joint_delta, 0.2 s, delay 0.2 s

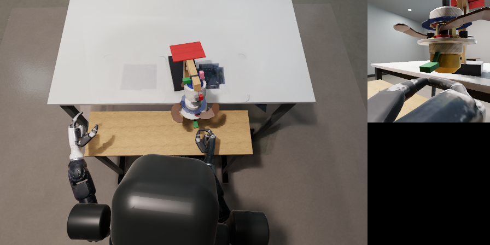R joints 2 -2 24 9 3 -18 -31, 402 -95 36, 69 68 24, 70 -71 1, 0, tips -2 99 164, 6 127 168, -6 102 117, -26 105 118, -44 107 116. L joints 6 15 28 -11 -13 0 -11, 384 369 143, 78 -59 22, 57 81 15, 75, tips -6 61 181, -5 152 188, 9 98 122, 27 101 123, 45 104 119. Camera 12 -37 1085, 37 1 -93, 4 -100 0

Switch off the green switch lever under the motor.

R490504500543506463505500t500500500i500500500r500500500l500500500 L500500500500500500500505t500500500i500500500
